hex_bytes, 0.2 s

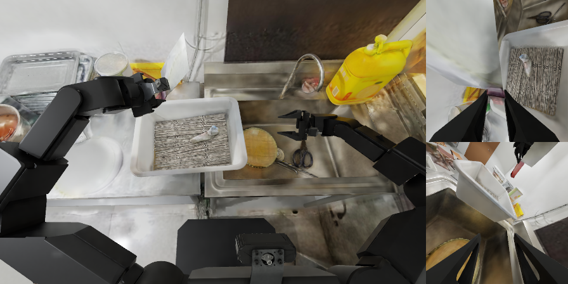R 266 610 364, -98 19 11, -6 -70 71, 59. L -155 438 363, 44 69 57, 25 52 -82, 29. Camera 750, 1 90 43, 100 -1 0

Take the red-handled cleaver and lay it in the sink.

8368238257D584084B6528BD82884D7F4855812FFF
